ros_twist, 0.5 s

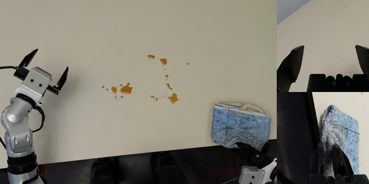R 173 -280 25, 62 55 -56, 74 -18 65, 12. L 408 223 179, 89 -39 -25, -46 -80 -39, 83. Camera 96 14 905, 28 -2 -96, -6 -100 0

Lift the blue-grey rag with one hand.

right_twist: {linear: {x: -0.002, y: 0.003, z: -0.005}, angular: {x: -0.02, y: 0.03, z: 0.02}}
right_gripper: {position: 0.070}
left_twist: {linear: {x: 0.000, y: 0.000, z: 0.000}, angular: {x: 0.00, y: 0.00, z: 0.00}}
left_gripper: {position: 0.083}
